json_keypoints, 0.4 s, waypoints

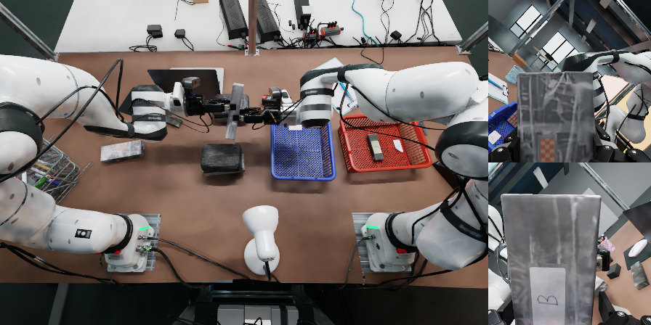R 406 87 261, 1 100 1, 70 0 -71, 89. L 429 77 290, -2 -100 0, -70 1 71, 72. Camera -11 34 933, 32 2 -95, 0 -100 -2
{"right": {"points": [404.8, -32.7, 260.2, 368.1, 87.3, 300.2, 444.4, 87.2, 222.6]}, "left": {"points": [430.6, 197.0, 289.2, 396.3, 77.6, 322.4, 461.3, 76.4, 256.7]}}

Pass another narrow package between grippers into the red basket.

{"right": {"points": [405.0, -35.8, 259.8, 368.8, 84.6, 299.0, 445.0, 83.7, 221.3]}, "left": {"points": [434.4, 199.9, 288.8, 415.1, 80.1, 307.9, 452.0, 79.7, 270.6]}}
